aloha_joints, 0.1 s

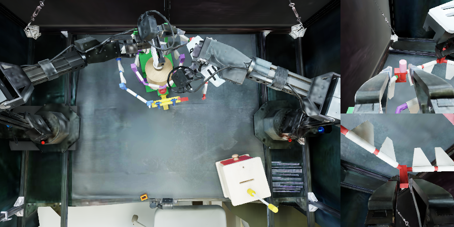R joints -23 10 -10 -13 98 -56, 193 -144 228, 15 -24 -96, 84 54 0, 12. L joints 37 13 16 51 -30 -42, 278 -52 253, 22 -96 -15, -98 -22 -2, 25. Camera -20 6 857, 9 -2 -100, -1 -100 2
[0.638, 0.225, 0.277, 0.898, -0.516, -0.735, 0.40, -0.407, 0.181, -0.172, -0.230, 1.719, -0.975, 0.19]

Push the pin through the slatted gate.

[0.566, 0.088, 0.272, 0.705, -0.270, -0.617, 0.41, -0.407, 0.181, -0.172, -0.230, 1.719, -0.975, 0.00]
